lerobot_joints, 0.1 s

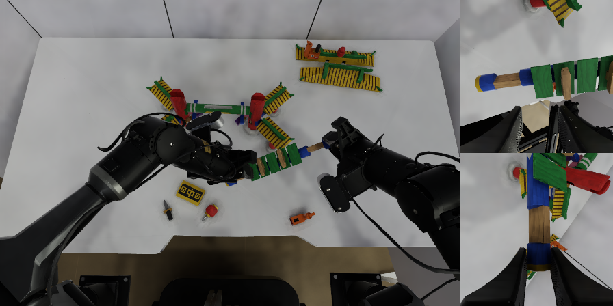R joints 20 68 -59 -1 46 -108, 302 -195 222, 57 23 -79, 58 56 59, 20. L joints -39 98 -82 -31 61 -30, 253 -21 174, -5 -57 -82, 7 -82 57, 32. Camera 121 4 750, 29 0 -96, 0 -100 0
{"right_j1.pos": 20.1, "right_j2.pos": 68.3, "right_j3.pos": -59.2, "right_j4.pos": -0.5, "right_j5.pos": 46.1, "right_j6.pos": -108.3, "right_grip.pos": 20, "left_j1.pos": -38.7, "left_j2.pos": 97.8, "left_j3.pos": -81.7, "left_j4.pos": -31.2, "left_j5.pos": 61.0, "left_j6.pos": -30.1, "left_grip.pos": 32}

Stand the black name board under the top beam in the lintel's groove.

{"right_j1.pos": 8.6, "right_j2.pos": 64.8, "right_j3.pos": -60.4, "right_j4.pos": 9.2, "right_j5.pos": 41.7, "right_j6.pos": -111.3, "right_grip.pos": 0, "left_j1.pos": -41.6, "left_j2.pos": 95.1, "left_j3.pos": -76.4, "left_j4.pos": -21.1, "left_j5.pos": 55.2, "left_j6.pos": -13.4, "left_grip.pos": 42}
